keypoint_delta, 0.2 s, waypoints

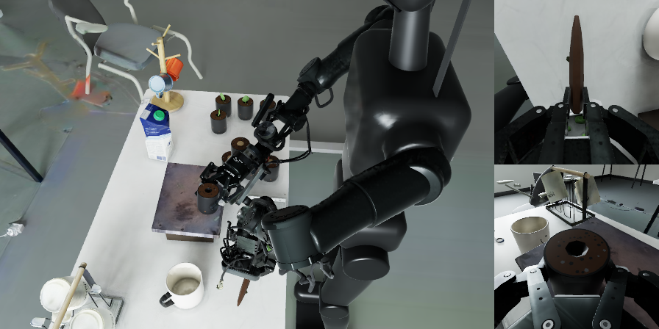R -115 925 714, -67 32 -67, -71 0 71, 63. L 7 983 519, -3 100 3, -95 -4 32, 17. Camera 1057, 0 73 68, 100 0 0

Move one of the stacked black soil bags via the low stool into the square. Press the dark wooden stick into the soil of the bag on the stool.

R500500500493500507507500493 L499537499521501490493498498
